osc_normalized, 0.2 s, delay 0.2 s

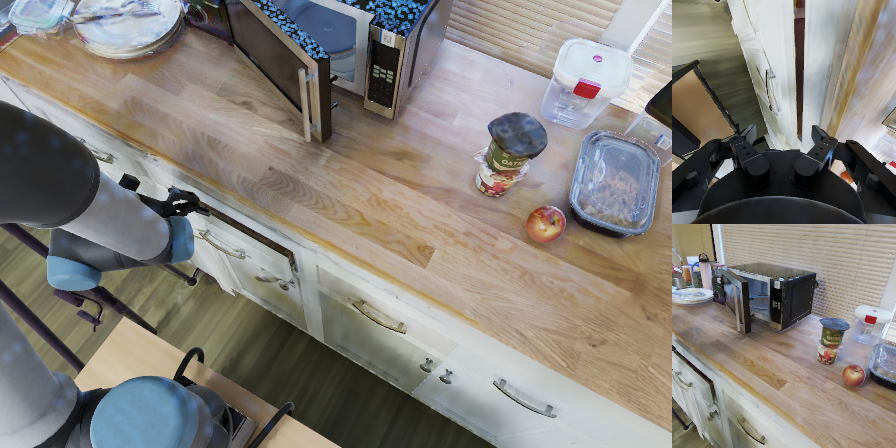R 311 242 -20, 41 -41 -82, 87 -10 48, 85. Camera 81 -239 879, 39 23 -89, 51 -86 0

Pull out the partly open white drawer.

[0.003, 0.002, 0.002, -0.003, -0.001, 0.005, -1.00]
